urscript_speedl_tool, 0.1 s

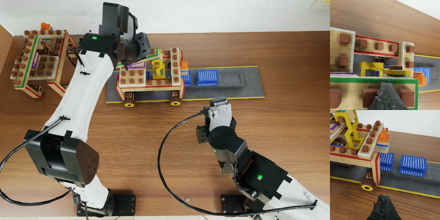R 115 552 211, -19 42 89, 98 -1 21, 0. L -70 544 422, 38 75 54, 87 -49 6, 0. Camera 785, -1 93 36, 100 1 0

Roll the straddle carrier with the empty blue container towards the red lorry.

speedl(in_tool([0.000, 0.000, 0.000, 0.00, 0.00, 0.00]), a=5) # right
rq_move(255) # right
speedl(in_tool([0.004, -0.003, -0.009, 0.03, 0.05, 0.01]), a=5) # left
rq_move(255) # left
